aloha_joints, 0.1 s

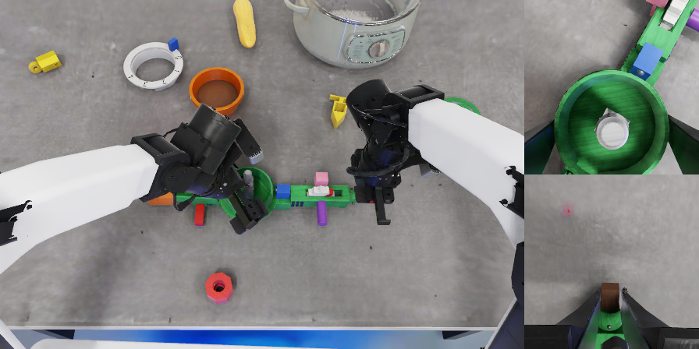R joints 22 107 76 -56 1 109, 326 -174 32, 1 0 -100, -100 -4 -1, 14. L joints -38 101 63 -21 9 19, 318 25 47, 27 -43 -86, -85 -53 0, 84. Camera 4 -1 706, 46 0 -89, 3 -100 2
[-0.668, 1.767, 1.098, -0.362, 0.158, 0.326, 0.95, 0.382, 1.876, 1.330, -0.971, 0.009, 1.906, 0.16]

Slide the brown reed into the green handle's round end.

[-0.668, 1.767, 1.098, -0.362, 0.158, 0.326, 0.49, 0.383, 1.876, 1.330, -0.971, 0.009, 1.907, 0.32]
